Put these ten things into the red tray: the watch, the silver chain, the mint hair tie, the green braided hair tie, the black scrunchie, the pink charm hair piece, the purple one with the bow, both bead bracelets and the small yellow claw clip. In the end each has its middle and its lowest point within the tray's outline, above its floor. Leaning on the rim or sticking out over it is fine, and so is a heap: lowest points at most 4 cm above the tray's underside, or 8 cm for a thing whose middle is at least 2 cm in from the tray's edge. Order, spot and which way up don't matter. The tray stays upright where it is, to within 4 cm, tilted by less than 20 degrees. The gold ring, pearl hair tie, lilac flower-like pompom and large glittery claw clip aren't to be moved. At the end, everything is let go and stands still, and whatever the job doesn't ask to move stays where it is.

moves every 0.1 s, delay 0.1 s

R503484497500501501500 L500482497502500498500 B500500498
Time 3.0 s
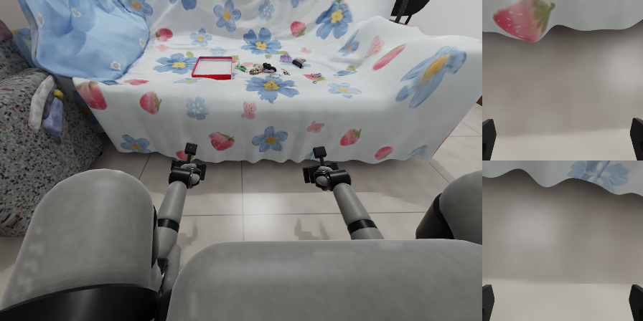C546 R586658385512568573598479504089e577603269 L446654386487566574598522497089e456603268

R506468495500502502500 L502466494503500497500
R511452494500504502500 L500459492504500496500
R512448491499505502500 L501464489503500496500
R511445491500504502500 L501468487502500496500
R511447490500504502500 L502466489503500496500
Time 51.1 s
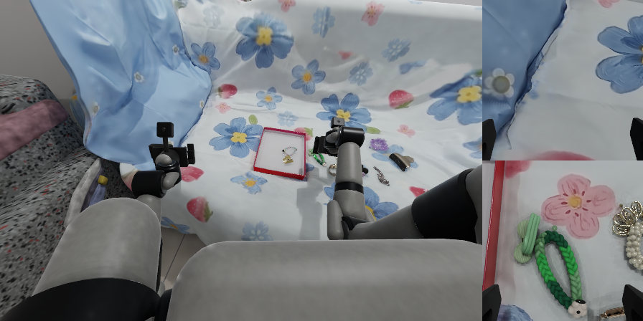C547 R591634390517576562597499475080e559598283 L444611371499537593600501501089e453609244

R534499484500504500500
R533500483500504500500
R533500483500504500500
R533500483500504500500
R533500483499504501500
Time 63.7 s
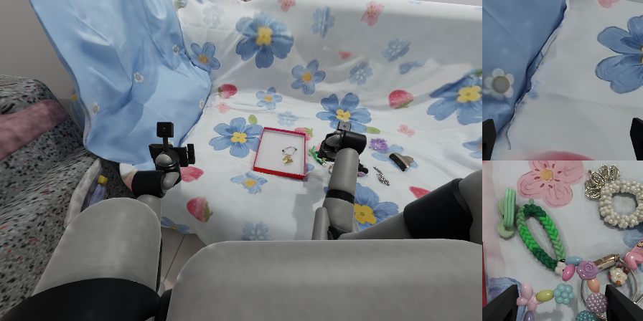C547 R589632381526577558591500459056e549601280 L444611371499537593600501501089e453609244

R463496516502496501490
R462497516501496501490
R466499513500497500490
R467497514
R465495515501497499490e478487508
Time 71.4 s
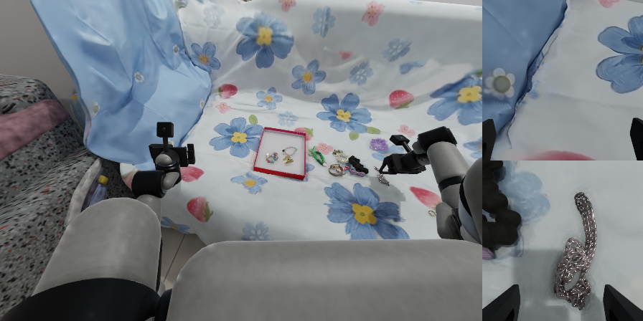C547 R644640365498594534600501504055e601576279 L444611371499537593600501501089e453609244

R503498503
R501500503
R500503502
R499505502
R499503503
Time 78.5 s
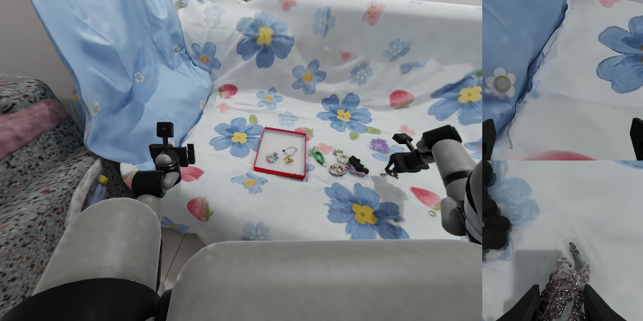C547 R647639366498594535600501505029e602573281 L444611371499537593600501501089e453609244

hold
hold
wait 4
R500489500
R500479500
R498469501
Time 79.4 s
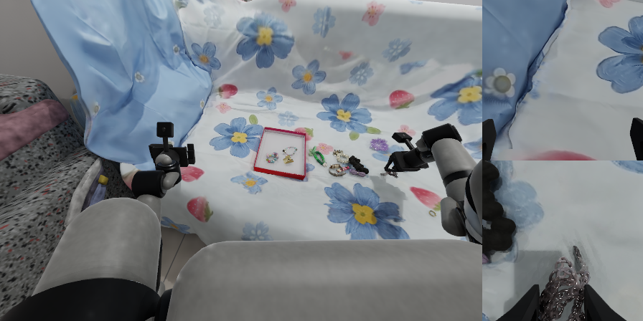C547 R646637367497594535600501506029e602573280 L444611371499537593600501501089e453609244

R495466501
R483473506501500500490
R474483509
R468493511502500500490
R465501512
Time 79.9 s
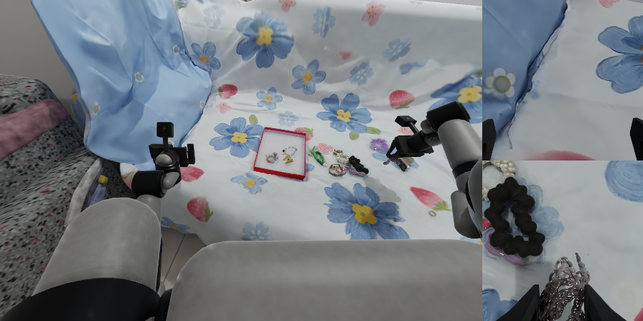C547 R639622371498593538600500505029e604571279 L444611371499537593600501501089e453609244

R463504513502499501490
R466502513
R465501513502500500490
R464502513502500500490
R464500514503499500490
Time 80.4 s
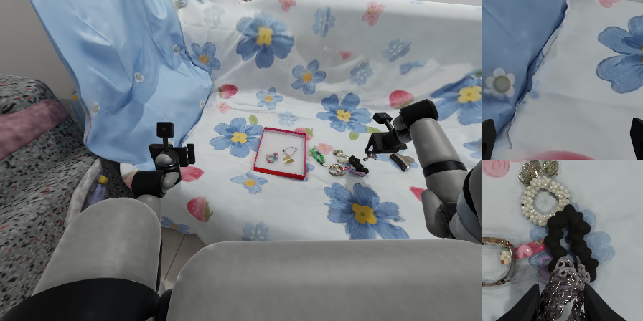C547 R622623377497591541600501506029e598577282 L444611371499537593600501501089e453609244

R465501512
R465500513502500499490
R465501513502500500490
R464499514503499500490
R465501513
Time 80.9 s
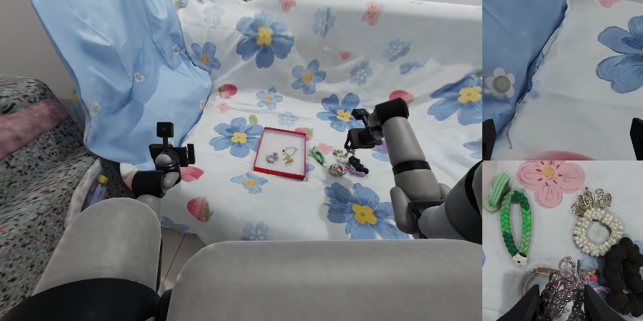C547 R605624384496589545600501507029e588583286 L444611371499537593600501501089e453609244

R464499514502500500490
R464498514502500500490
R465499514502500500490
R464499514502499500490
R464499514502499500484e481500509
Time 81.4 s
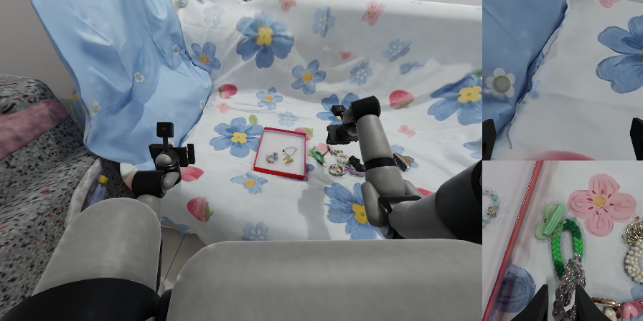C547 R588624391496587549600501507009e577585290 L444611371499537593600501501089e453609244

R464499514503499500500
R464498515
R500500500
R500500500
R505500500
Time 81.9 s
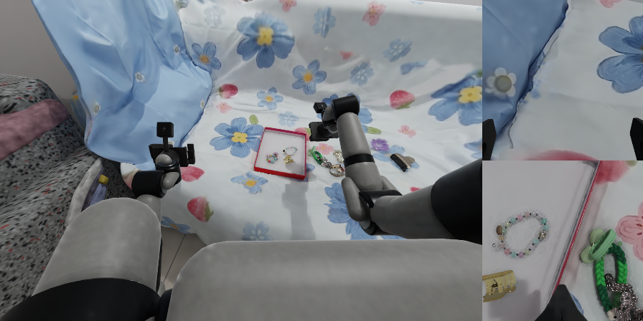C547 R575623396494585552600501509000e570586293 L444611371499537593600501501089e453609244

R497502500
R496500500
hold
hold
hold
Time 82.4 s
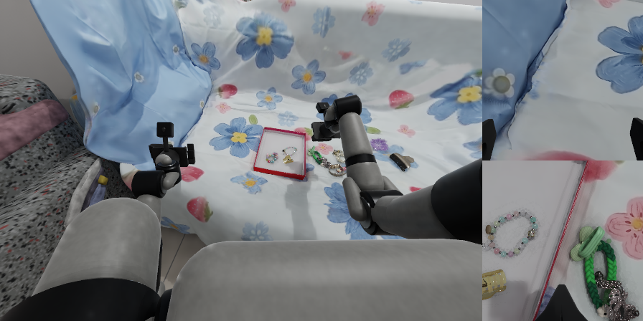C547 R576624396495586552600501508000e570586293 L444611371499537593600501501089e453609244

hold
hold
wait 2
R507500492501504500514
R514501485503508500507
R521505476502512501510
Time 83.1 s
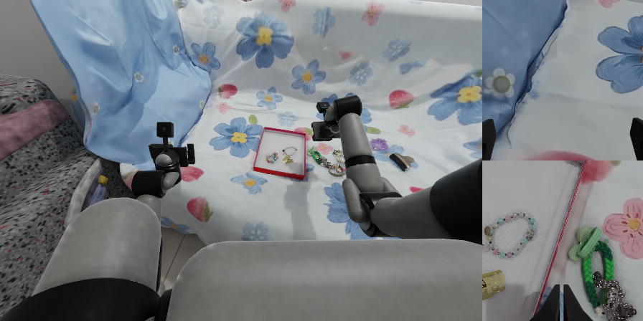C547 R577622395497584554600500505005e569587292 L444611371499537593600501501089e453609244

R524509470500513501500
R525507470499513500511
R524507471499513500508
R521514474497512500510
R518520477496510501506
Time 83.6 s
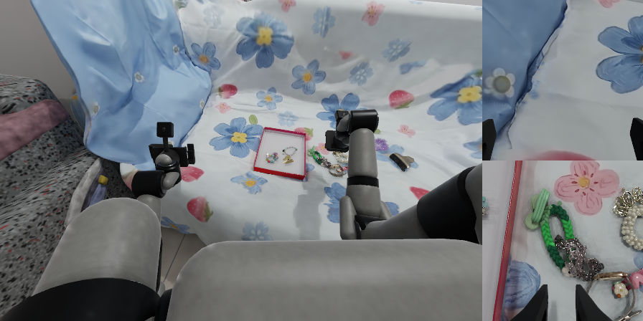C547 R589625382509584554599500483019e565596284 L444611371499537593600501501089e453609244

R511516485497507501500
R507516491497504501500
R503516496
R504516496498502500500
R504513496
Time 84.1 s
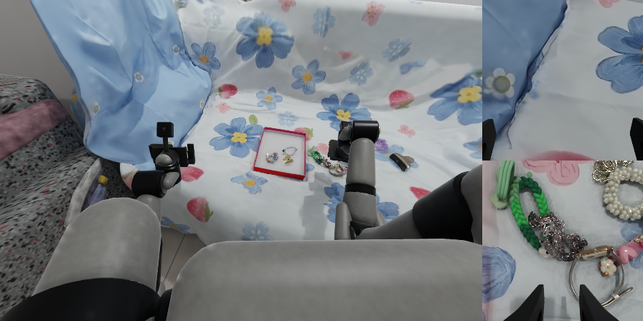C547 R593633377512586550597500476023e562599281 L444611371499537593600501501089e453609244

R503511497498501501500
R504508497
R503507498499501500500
R502506499499501500500
R501509499497501501500
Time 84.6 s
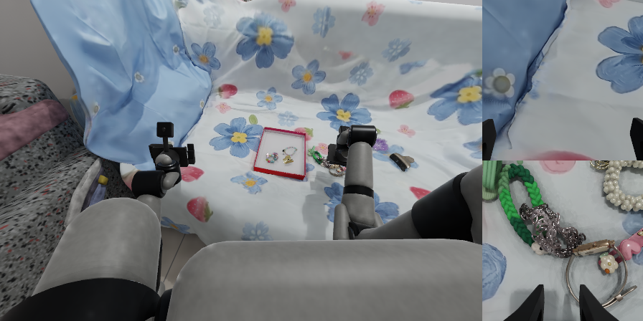C547 R593637376512587547597500475023e562599281 L444611371499537593600501501089e453609244

R503507499
R504501500
R504497501
R503497501
R503497501
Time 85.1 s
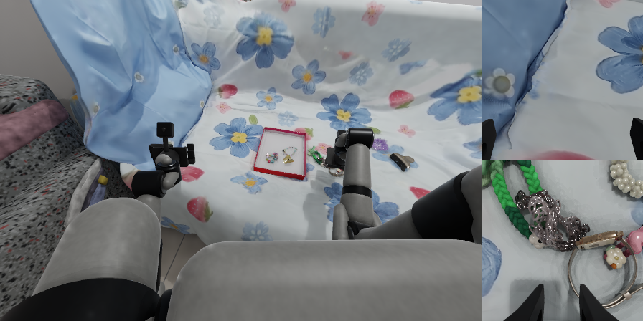C547 R593641375511589544597501474023e561599281 L444611371499537593600501501089e453609244

R502498501
hold
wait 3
R501502501
R502505501
R502506500
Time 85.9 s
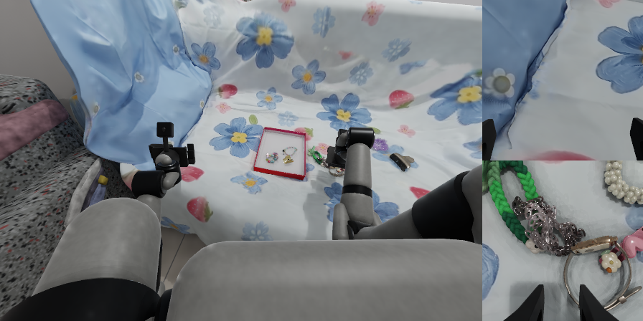C547 R594641376512588545596500474023e561599282 L444611371499537593600501501089e453609244

R501506500
R501507501
R501507501
R501506500
R501506500
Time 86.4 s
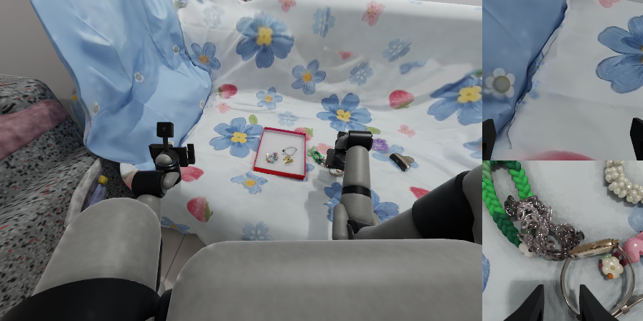C547 R595644377512588545596500474023e561599282 L444611371499537593600501501089e453609244

R501506500
R500507499
R500507499
R499506499
R500507498
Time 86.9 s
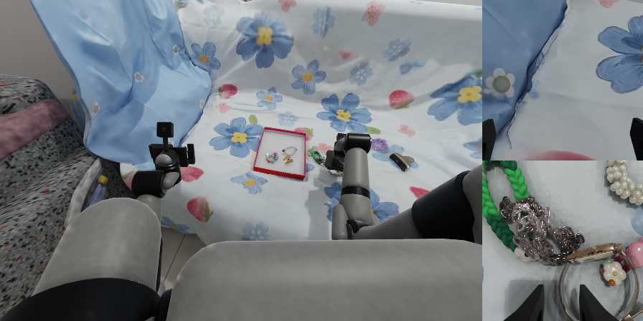C547 R595646377512588546596500474023e561598282 L444611371499537593600501501089e453609244

R500508498
R500508498
R499507498
R499506498
R500506498
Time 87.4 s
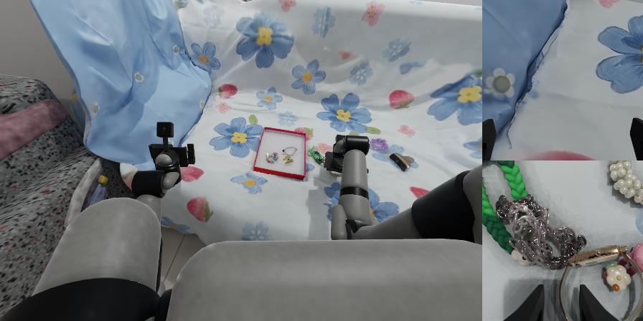C547 R595648378512588546596500474023e561598282 L444611371499537593600501501089e453609244

R500507497
R499507497
R499506498
R500507497
R500507497
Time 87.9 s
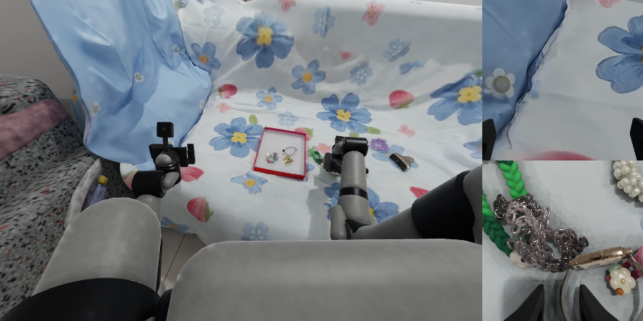C547 R595650378512588546596501474023e560598282 L444611371499537593600501501089e453609244

R500506497
R499507497
R500507497
R499508496
R500507497
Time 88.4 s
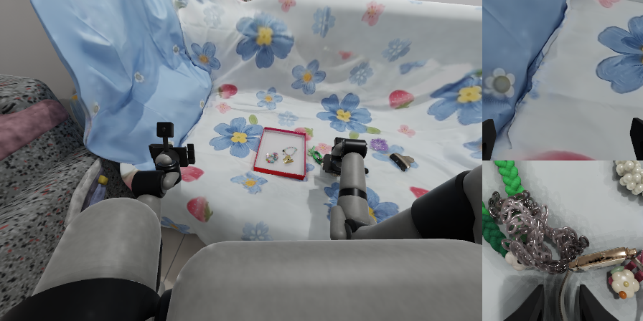C547 R595652378512588546596500474023e560598282 L444611371499537593600501501089e453609244

R499508497
R500500500500500500500
R500500500
hold
R499503498
R499503498499500500477
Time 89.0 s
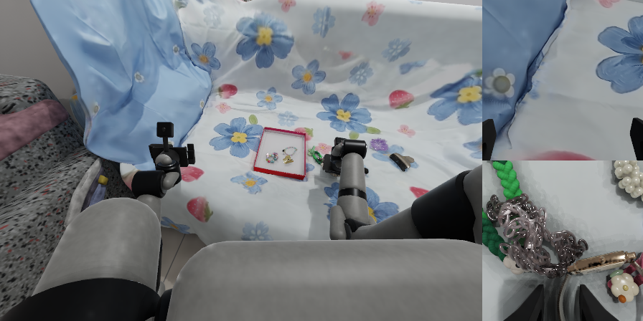C547 R596652378513588547596500474023e560598282 L444611371499537593600501501089e453609244

R500503498499500500478
R500502498500500500491
R500501498500500500495
R500500499500500500496
R500501499500500500496
R500488499
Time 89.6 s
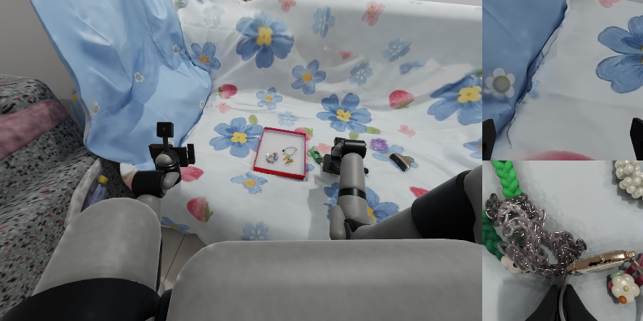C547 R595652379513587547596500474006e560598282 L444611371499537593600501501089e453609244

R500475499
R499464501
R499460504
R500472505
R500486505
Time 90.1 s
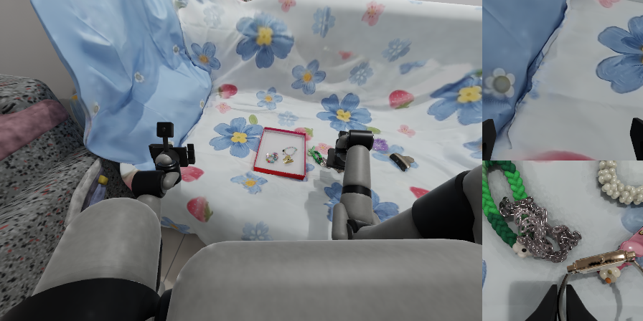C547 R596641377514588546596500472006e561598282 L444611371499537593600501501089e453609244

R498496502
R498498502
R498498502
R498497502
R499498501
hold
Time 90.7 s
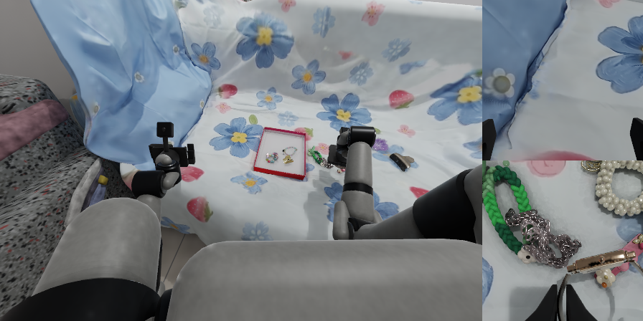C547 R596639378513587547596500473006e562598283 L444611371499537593600501501089e453609244

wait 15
R495490501
R491482501
R479481505
R470486506
R462495505
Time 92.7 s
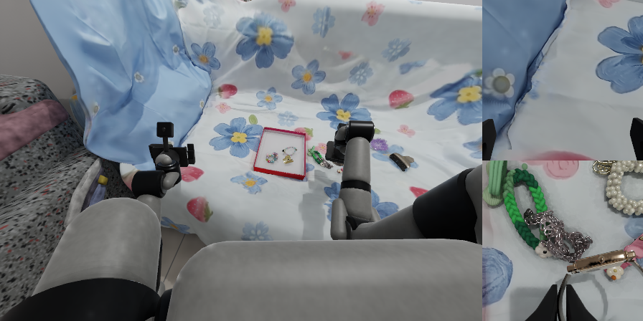C547 R590635379513588546596500474006e559597284 L445611371499537593600501501089e453609244

R464498504499500501496
R465502502
R465501503
R463501503
R463502503
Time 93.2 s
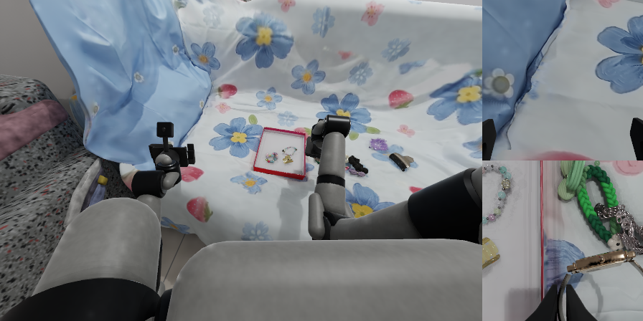C547 R572633381512588546597501475006e547596286 L444611371499537593600501501089e453609244

R464502503
R464501504
R464501503
R464501504
R464502504
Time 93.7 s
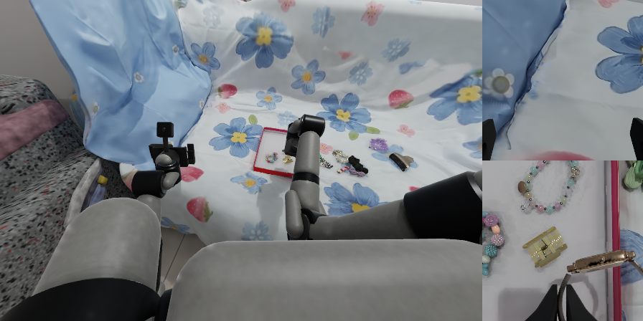C547 R553633383512588546597501475006e534593286 L444611371499537593600501501089e453609244

R464503503
R467511502e474487500
R471519502499500500496e477487500
R479529501
R489534500
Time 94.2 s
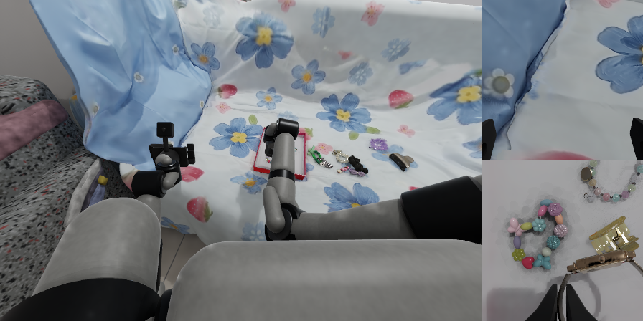C547 R537638385512588546597500475006e523589286 L444611371499537593600501501089e453609244

R499524498
R500513497
R502508500
R502510501
R502508499500501500514
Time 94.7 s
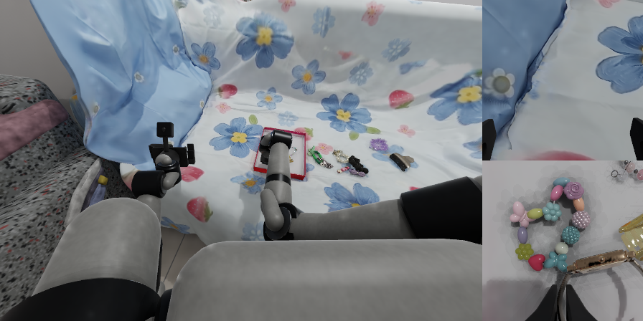C547 R535649385511589545597501475006e522589286 L444611371499537593600501501089e453609244

R502501500500501500514
R502499501500501500511
R502498501
R502498501
hold
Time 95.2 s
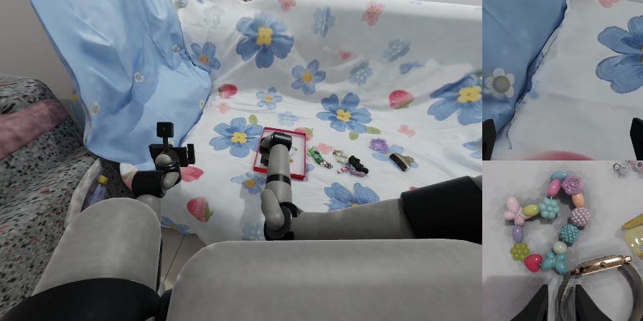C547 R535650385511589545597501475017e523589286 L444611371499537593600501501089e453609244

R501487497
R500474495
R498464494
R498465492
R500482493
R500496496
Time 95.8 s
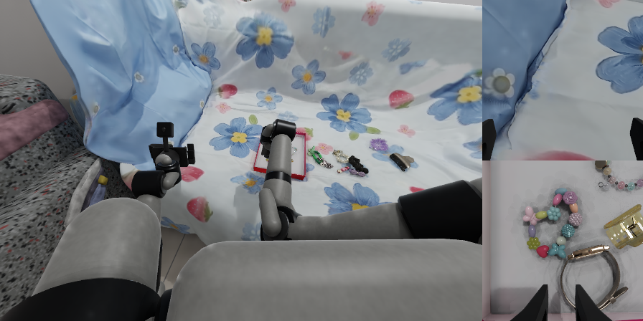C547 R534636383511588546597501475017e521589284 L444611371499537593600501501089e453609244

R500503496
R501502497
R501501498
R501501498
hold
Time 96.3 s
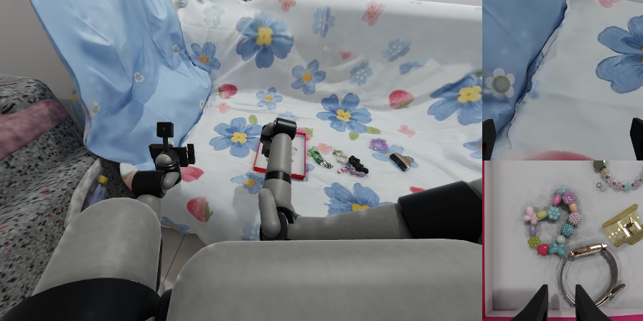C547 R535635383511588546597501475017e522589284 L444611371499537593600501501089e453609244

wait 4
R510499500499494500500
R520499501499488500500
R534497503500484499506
R538495504500482498506
R540495505499480498507
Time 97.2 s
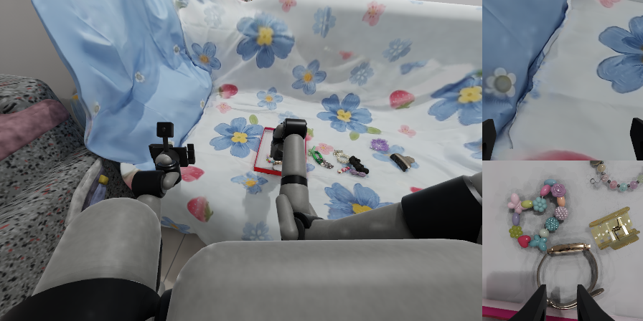C547 R542638381502590543600502492021e535594285 L444611371499537593600501501089e453609244

R540495505499480498500
R543495504499481497506
R542496503499480497504
R542497503499480498506
R543496503498481498505
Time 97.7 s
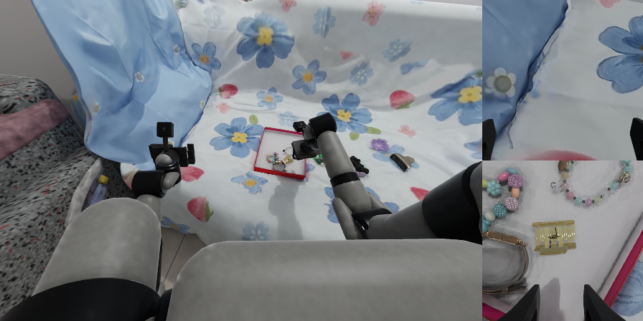C547 R559637383487591539596502527029e570592286 L444611371499537593600501501089e453609244

R542496502498481497507
R540495502499480497505
R541495502499480498506
R541495502498481498500
R541495501498481498506
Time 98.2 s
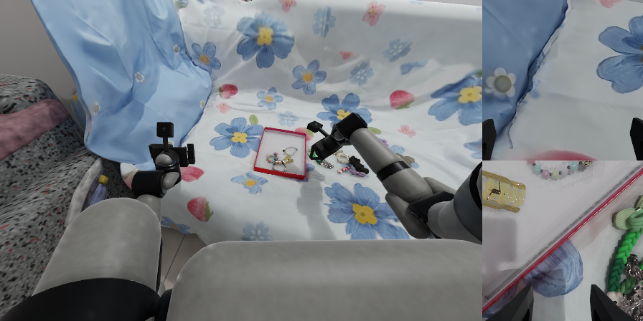C547 R578637384477592530581501559038e592578286 L444611371499537593600501501089e453609244

R535495502499482498505
R525496501499489498500
R517501500499491498500
R514505500500491499500
R514505500499492500500
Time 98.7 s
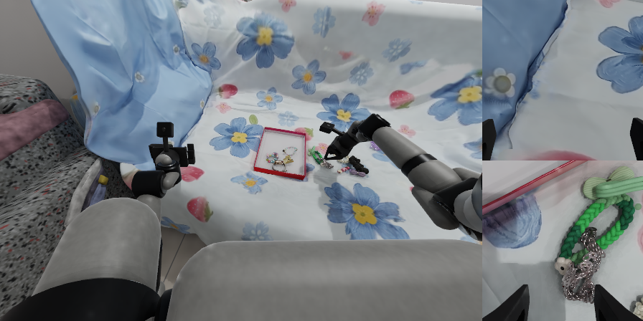C547 R591638384474594523564499577042e597570287 L444611371499537593600501501089e453609244

R512504500499493500500
R508498503500495500500
R502498503
R499501503
R499503502
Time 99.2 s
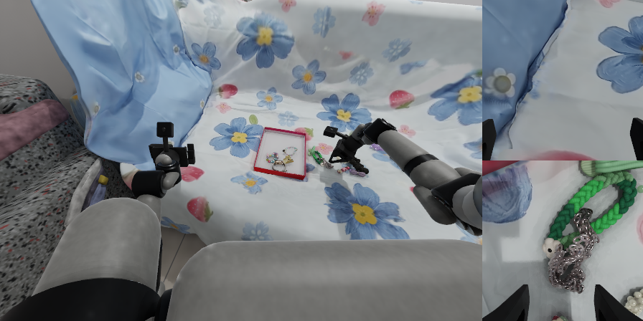C547 R596642384473594520558500581042e596569288 L444611371499537593600501501089e453609244

R500503502
R500503502501498500500
hold
R500498502
R501497502
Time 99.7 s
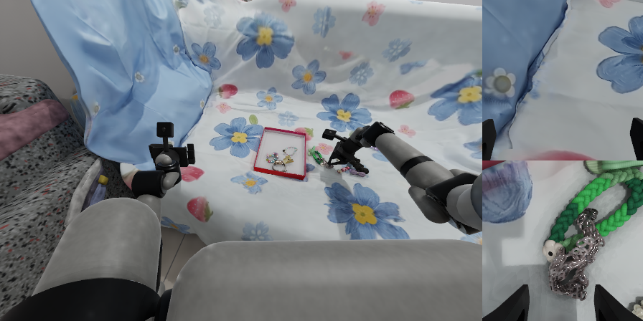C547 R596644384472594519557500582042e595570289 L444611371499537593600501501089e453609244

R501497502
R500497502
R500496502
R500497502
R501497501
R500498501
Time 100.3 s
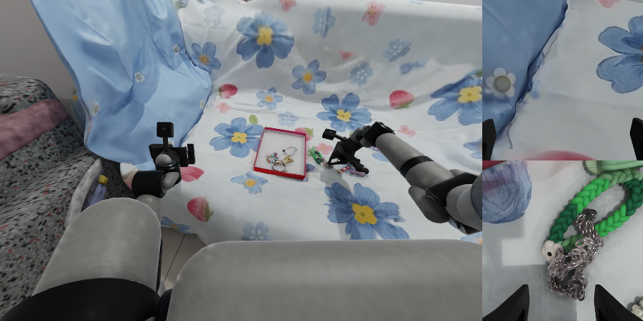C547 R596644384472594519557500582042e595570289 L444611371499537593600501501089e453609244

R500498501
R500498501
hold
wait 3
R501502500
R501505500
